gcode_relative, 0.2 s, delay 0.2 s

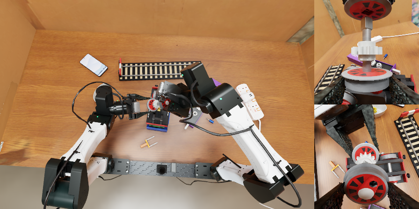R 238 -3 282, 13 58 -81, 98 -21 1, 47. L 249 68 205, 18 -97 -14, -96 -14 -26, 47. Camera 28 31 901, 31 1 -95, 5 -100 1

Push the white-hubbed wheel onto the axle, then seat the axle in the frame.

T1 G91 G1 X-0.2 Y0.5 Z0.1 A0.0 B0.0 C0.0 S29.5
T2 G91 G1 X0.0 Y0.0 Z0.0 A0.0 B0.0 C0.0 S29.9
